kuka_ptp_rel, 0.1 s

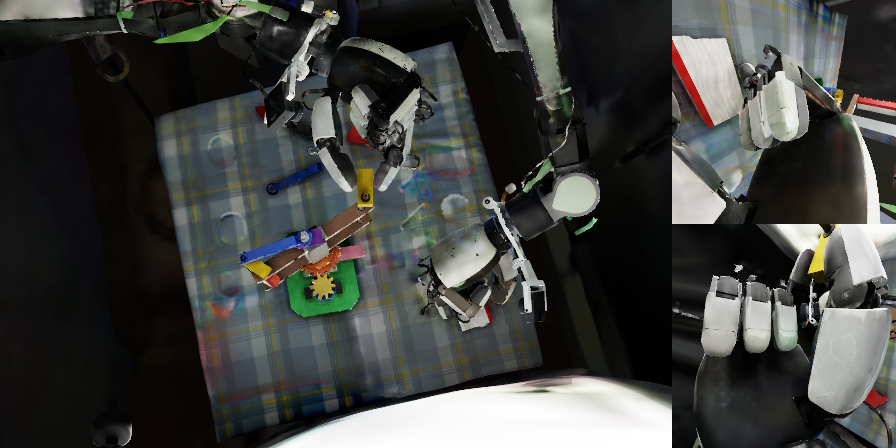R joints 3 -76 38 -82 -31 -77, 478 24 343, 86 -19 -48, -23 -97 -2, 14, tips 39 94 70, 40 53 75, 22 77 8, 37 76 -6, 51 75 -20. L joints 32 -95 140 89 -72 40, 615 165 15, 18 0 -98, 6 -100 1, 59, tips 43 -113 70, 41 -27 72, 27 -70 9, 41 -69 -5, 55 -66 -17. Camera 666 -52 1104, -19 5 -98, 23 97 0

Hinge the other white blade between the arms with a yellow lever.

R: GRIP(0.0)
L: PTP_REL {A1 0.23, A2 -0.39, A3 0.66, A4 -0.46, A5 -0.50, A6 0.14}
L: GRIP(47.2)
L: SET_thumb({thumb_x 0.2, thumb_y 1.8, thumb_z -0.1})
